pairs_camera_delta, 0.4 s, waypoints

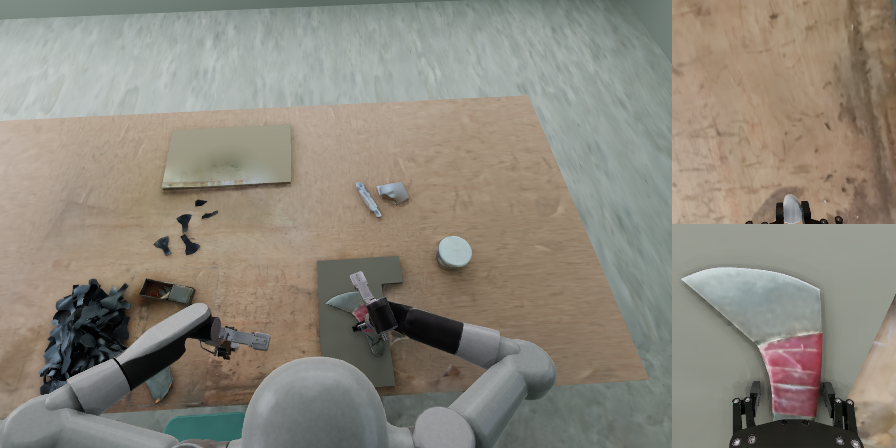R 104 321 1172, -5 33 94, 93 -33 17, 68. L -324 377 1130, 7 47 88, -13 88 -46, 20. Camera 1216, 0 -46 -89

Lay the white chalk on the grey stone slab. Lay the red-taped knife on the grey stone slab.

R: position x=+2 y=-10 z=-19 rotation rx=-0.2 ry=-0.2 rz=-0.2 grip=+1 | L: position x=+0 y=+0 z=+0 rotation rx=-0.1 ry=+0.1 rz=+0.3 grip=-20
